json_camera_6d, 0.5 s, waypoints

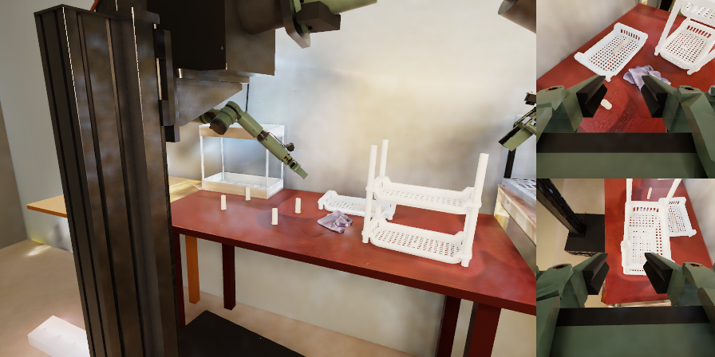R 560 -83 724, -54 70 46, 47 -20 86, 46. L 120 -21 1128, 71 63 30, 18 25 -95, 45. Camera 429, 1 -97 -24
{"right": {"position": [0.560, -0.083, 0.724], "rotation": [-0.694, -0.685, 0.221, 0.473, -0.202, 0.857], "gripper": 0.046}, "left": {"position": [0.120, -0.021, 1.128], "rotation": [0.676, -0.734, -0.062, 0.183, 0.249, -0.951], "gripper": 0.045}}

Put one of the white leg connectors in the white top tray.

{"right": {"position": [0.560, -0.079, 0.724], "rotation": [-0.695, -0.683, 0.223, 0.474, -0.202, 0.857], "gripper": 0.046}, "left": {"position": [0.065, 0.054, 1.191], "rotation": [0.664, -0.747, -0.017, 0.252, 0.245, -0.936], "gripper": 0.046}}
